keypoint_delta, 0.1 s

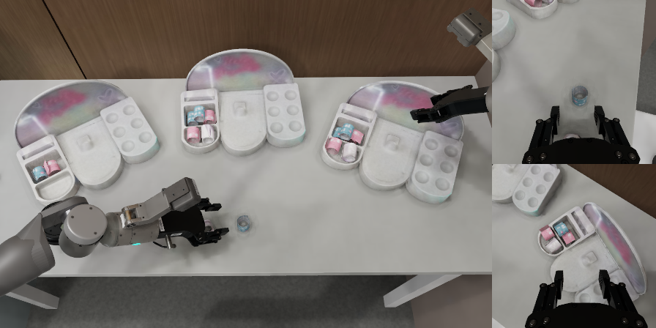R 319 604 429, -34 82 46, 81 1 58, 45. L -61 765 277, 79 55 28, 31 3 -95, 45. Camera 833, -1 89 46, 100 1 0

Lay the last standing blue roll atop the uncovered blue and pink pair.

R500500500496500497504500502 L513510492505493499498498506
